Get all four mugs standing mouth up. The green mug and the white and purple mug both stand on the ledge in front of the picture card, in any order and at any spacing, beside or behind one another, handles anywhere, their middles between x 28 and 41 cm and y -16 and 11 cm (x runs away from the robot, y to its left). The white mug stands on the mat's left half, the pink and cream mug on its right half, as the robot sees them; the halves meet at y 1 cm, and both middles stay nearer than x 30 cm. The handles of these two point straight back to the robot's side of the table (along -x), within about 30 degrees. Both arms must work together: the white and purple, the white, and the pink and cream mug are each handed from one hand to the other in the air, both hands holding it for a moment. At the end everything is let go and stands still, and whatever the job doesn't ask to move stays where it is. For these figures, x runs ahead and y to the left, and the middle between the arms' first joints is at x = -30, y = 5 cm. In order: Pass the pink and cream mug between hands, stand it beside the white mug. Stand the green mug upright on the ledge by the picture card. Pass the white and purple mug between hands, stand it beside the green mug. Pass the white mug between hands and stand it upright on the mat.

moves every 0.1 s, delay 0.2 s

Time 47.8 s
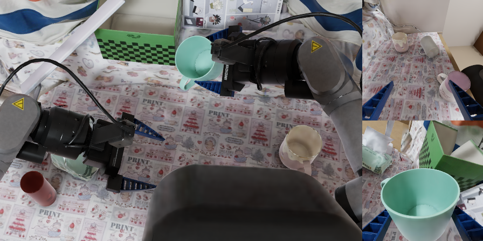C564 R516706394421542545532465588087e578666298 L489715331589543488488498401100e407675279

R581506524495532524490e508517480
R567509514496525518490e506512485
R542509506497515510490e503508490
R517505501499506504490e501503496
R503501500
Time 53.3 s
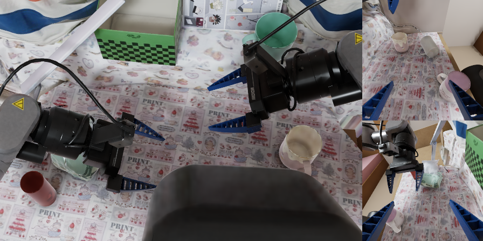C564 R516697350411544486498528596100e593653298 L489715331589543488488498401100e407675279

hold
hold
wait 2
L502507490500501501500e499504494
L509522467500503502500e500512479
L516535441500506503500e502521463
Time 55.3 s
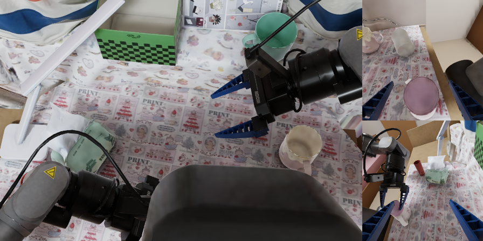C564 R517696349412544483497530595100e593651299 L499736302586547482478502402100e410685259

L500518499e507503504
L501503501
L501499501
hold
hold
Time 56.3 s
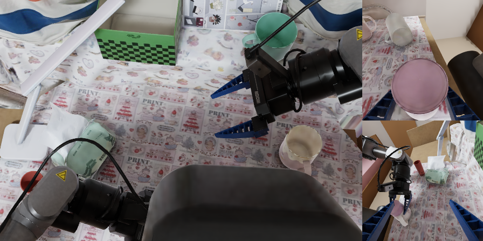C564 R517696349412544483497530595100e593651299 L499746301586547481478500402070e414688260

L500501500500500500460
L497491510e499498507
L492472528e495493519
L490466534e494490522
L495480520e496494512
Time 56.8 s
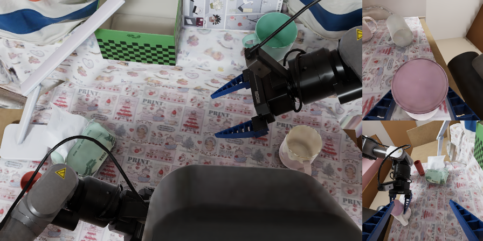C564 R517696349412544483497530595100e593651299 L498741305586547480478498402070e414687262

L499495504
hold
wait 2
L500500500503502501490e499499503
L503502501510509503490e499496510
L505505504521518507490e500492521
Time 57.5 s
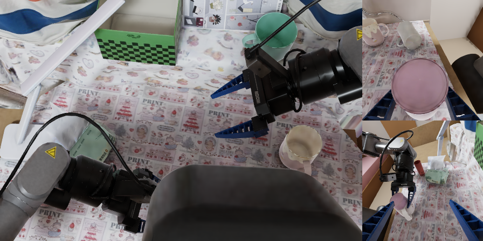C564 R517696349412544483497530595100e593651299 L496736310586548480477501403070e413684269

L506506509531526509490e500487530
L505506514539534511490e500482536
L502504521544540512490e501475541
L499499529549546513490e501469544
L496493536552550514490e502463543
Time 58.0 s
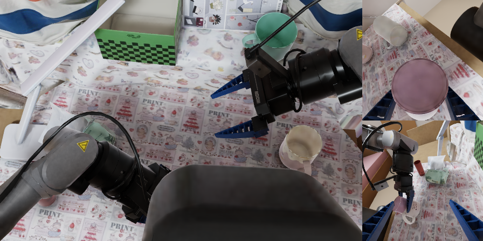C564 R517696349412544483497530595100e593651299 L498740316562575478430540441070e412676282

L497485542553554515490e503457541
L497477544552556516490e503452538
L499468543550556517490e503449532
L500462538546554518490e503448526
L502459531542551519490e503449520
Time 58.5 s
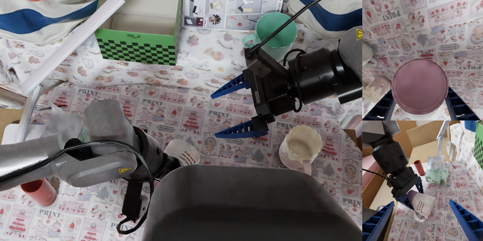C564 R517696349412544483497530595100e593651299 L496731337530593519422513561070e412655301

L502459524538546519490e502451514
L503461516533541517490e501455508
L503465510528535515490e500461504
L502471505522527513490e500469501
L502479502516519510490e500477500
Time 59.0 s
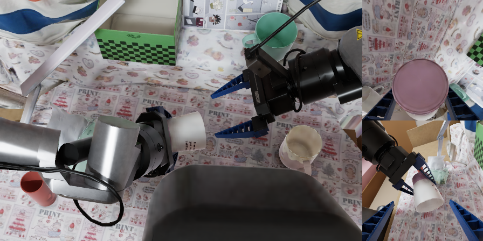C564 R517696349412544483497530595100e593651299 L497711348531579553496445583070e413633308

L501488501509511505490e500486499
L500495501504505502490e499494499
L500498501
hold
hold
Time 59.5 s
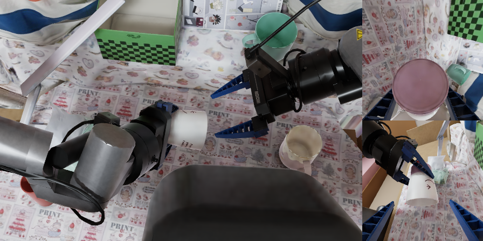C564 R517696349412544483497530595100e592651299 L497706348534574559517434573070e413625308

hold
R488507500e496503502
R462521496e486511504
R441529489e480517505
R448524486e482515503
R476511491e491507501
R495503497
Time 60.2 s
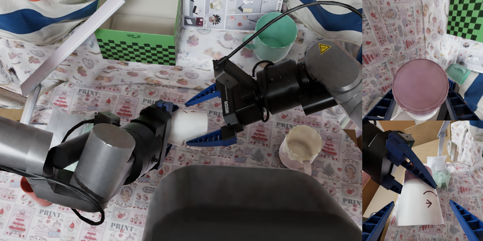C564 R498705346412544483497529596100e588655300 L497706348534573559517434573070e413625308

hold
hold
hold
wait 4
R501500500500500501460
R500500500500500501460
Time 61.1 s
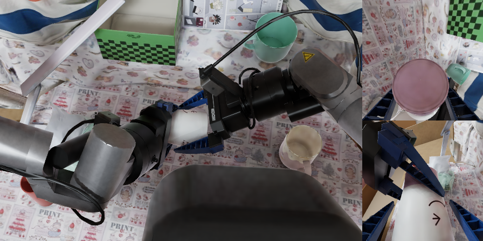C564 R497706345412544483497530595100e586656300 L497706348534573559517434573070e413625308

R500500501499500501460
R499499500500500500460
R499499500500500500460
R499499500500500500460
hold
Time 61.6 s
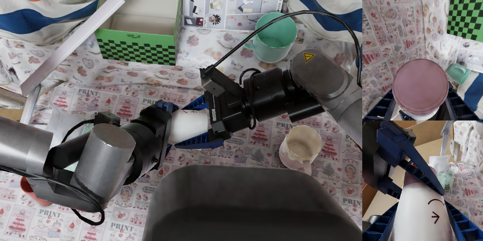C564 R498706345412544483497530595076e586657300 L497706348534573559517434573070e413625308

hold
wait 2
L500500500500500500532
L500500500500500500532
L500500500500500500526
L500500500500500500508
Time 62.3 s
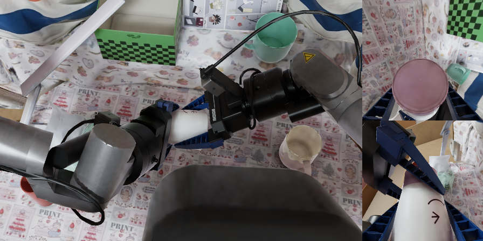C564 R497706345412544483497530595076e586656300 L497706348534573559517434573093e413625308

hold
hold
R501500501501500500490e500500500
R502502503505498498490e500499501
R504506507511496496490e499497502
R505508510516493494490e498494504
